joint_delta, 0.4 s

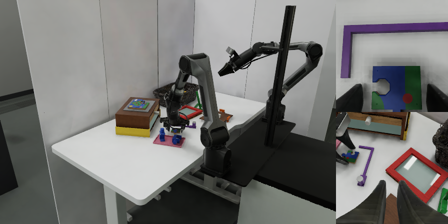R joints 27 52 -40 22 30 -27, 240 -146 269, 63 53 -57, 65 -76 0, 12. L joints -17 109 -46 -73 19 116, 328 115 18, 26 -47 -85, -88 -47 -1, 58. Camera -441 1112 636, 59 -71 -38, -77 -64 1

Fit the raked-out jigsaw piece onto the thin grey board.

R500500500500500500499 L503500509490499507501
